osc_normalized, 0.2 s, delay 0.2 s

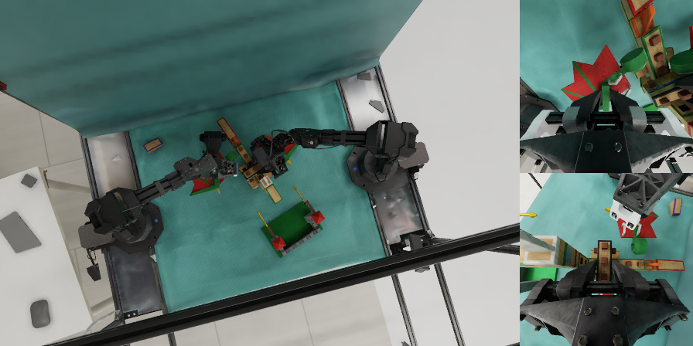R 85 -22 143, -25 64 -73, 93 35 0, 31. L 105 120 128, -1 1 -100, -23 -97 -1, 15. Camera -94 22 1495, 12 -4 -99, -24 -97 1

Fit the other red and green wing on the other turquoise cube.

[0.000, -0.002, 0.001, 0.000, 0.000, 0.000, 1.00, -0.004, -0.006, 0.001, 0.000, 0.000, 0.000, 1.00]
